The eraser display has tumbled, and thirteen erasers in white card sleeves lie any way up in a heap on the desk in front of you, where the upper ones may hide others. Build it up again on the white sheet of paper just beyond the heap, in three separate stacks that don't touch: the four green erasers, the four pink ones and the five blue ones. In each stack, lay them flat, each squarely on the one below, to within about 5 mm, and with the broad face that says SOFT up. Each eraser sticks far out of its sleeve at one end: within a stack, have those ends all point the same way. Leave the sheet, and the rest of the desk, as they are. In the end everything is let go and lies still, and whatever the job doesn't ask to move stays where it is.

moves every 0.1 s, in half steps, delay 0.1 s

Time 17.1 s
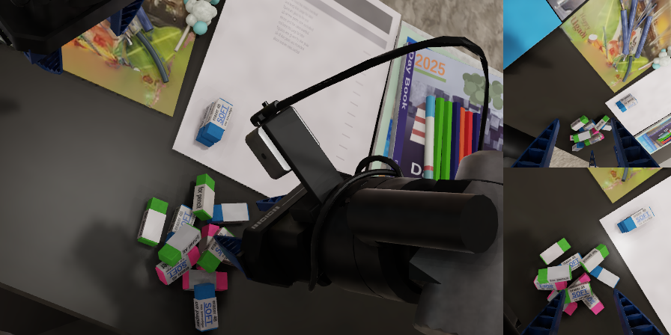C556 R588662294482596520565496576052e656583255 L545646325534594501572473564053e468581286

R510492479493474504500
R502494491498488502500
hold
hold
hold
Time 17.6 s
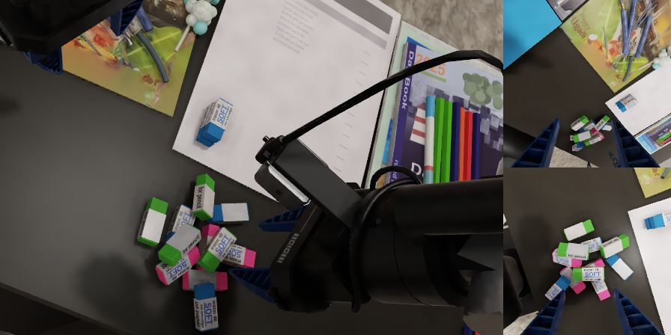C556 R590660291479597515556500583052e660580253 L545646325534594501572473564053e468581286

hold
R495514503
R491530506
R489544505
R489550507
R491538504
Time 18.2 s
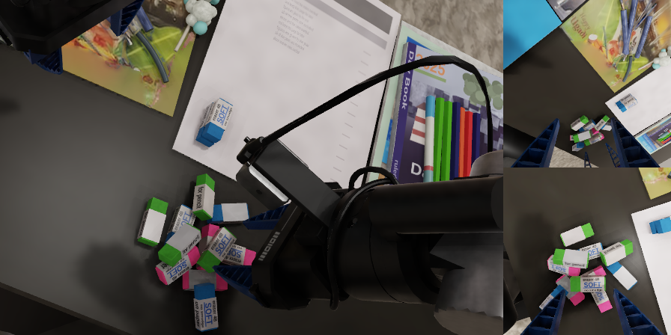C556 R587668293478596515556499583052e658583253 L545646325534594501572473564053e468581286

R494524501
R496512501
R500508498
R500504500500500500484
R500502500500500500484
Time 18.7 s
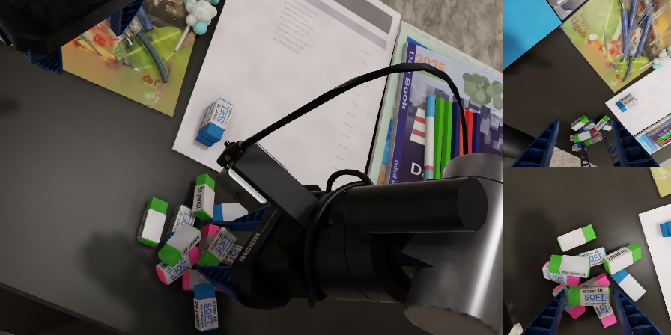C556 R587671293478596515556500583046e656585253 L545646325534594501572473564053e468581286

R500502500500500500490
R500502500500500500492
R500502500500500500493
R500502500500500500493
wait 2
R500484500
R502468498
R527446521500490500490 L510504490498498502500
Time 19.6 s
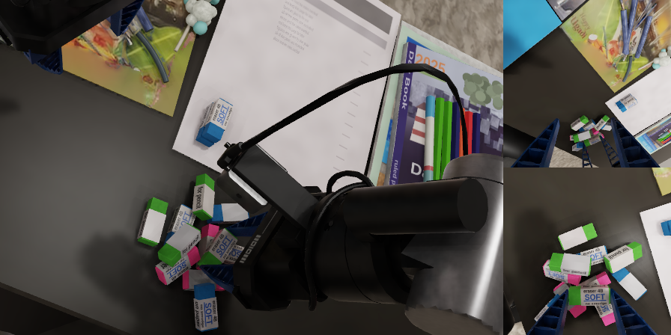C556 R587669292479597515556500583044e657583253 L545646325534594501572473564053e469582286

R553434544500480500490 L522510479497498505500
R586464581504478499490 L548522450494498510500
R604498598504478499490 L569532431489496515500
R603512586500484498490 L589538413487496515500
R584508575500488500490 L596542407488494519500
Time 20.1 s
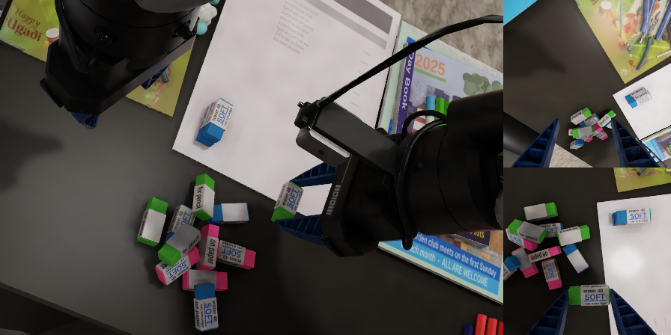C556 R607664308476597509536500593043e662576254 L558653312524597496569486571053e480588290

R552502552502492502504e491508504 L591540410487496517500
R530498532502498500500e492510502 L583534420489496515500
R509498512498498500490 L554526447492498512500
R501496506 L535516466495500507500
R498494502 L511508487
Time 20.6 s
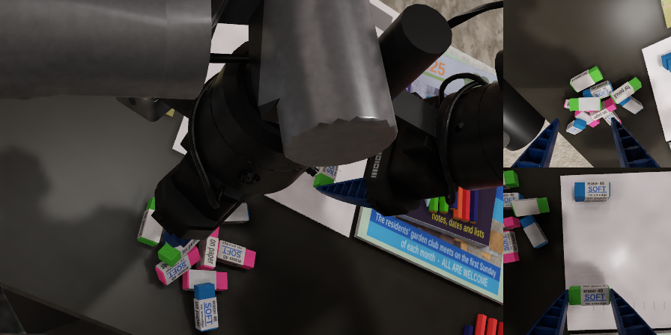C556 R615665315476597508532500595043e660576255 L576660295512599488567500574053e500596293

R498494502 L503502495e504492507
R498496502 Le499490506
R498496500
hold
hold
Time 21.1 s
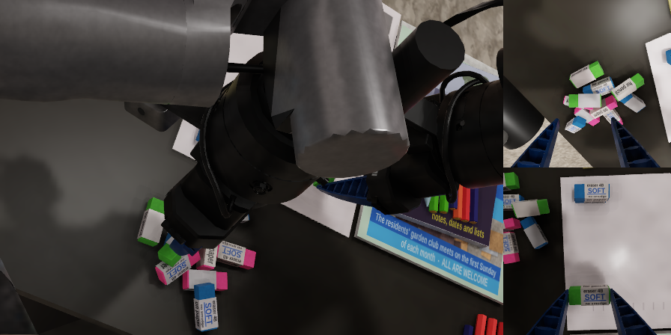C556 R615664316476597508531500595043e660577256 L576660295512599488567501574053e502596294

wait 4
R496512501 L502516498
R490526502 L505530497502500500500
R492542502500502500490 L506544490
R495552497 L506548489
R499542496500500500504 L502538491
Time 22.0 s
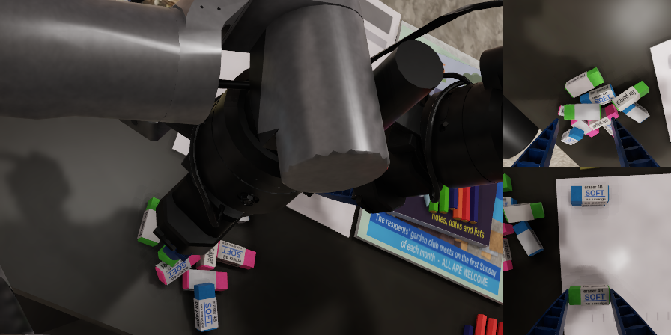C556 R613671317475597509533500595043e658579256 L577668294512599490567500574053e503598292

R499530496 L503524493
R502516498500500498490 L503512495
R501510496 L503506493
R502506498500500500514 L501502496500500498482
R502506498500500500512 L501502496500500498482
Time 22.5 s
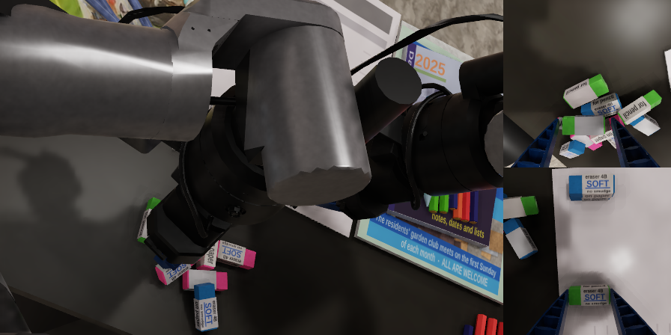C556 R613674316475597509533500595046e656581256 L577671294512599489567500574046e503599291

R502506498500500500507 L500500498500500500490
R502504500 L500500498500500500492
R502504500 L502500498500500500492
L502500500500500500492
hold
